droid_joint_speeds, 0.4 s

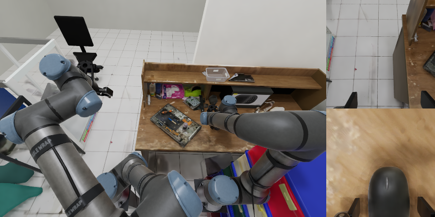R joints -87 -103 -127 -36 87 -47, 466 -399 16, 6 -5 -100, 75 -66 8, 80. L joints -45 -53 -111 -85 71 41, 372 328 411, 47 -1 -88, 1 -100 1, 88. Camera -102 27 920, 62 -2 -78, 1 -100 3

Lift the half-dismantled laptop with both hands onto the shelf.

[0.00, 0.08, 0.03, -0.11, 0.00, 0.00, 0.08, -0.15, -0.08, -0.06, 0.10, 0.01, 0.16, 0.08]
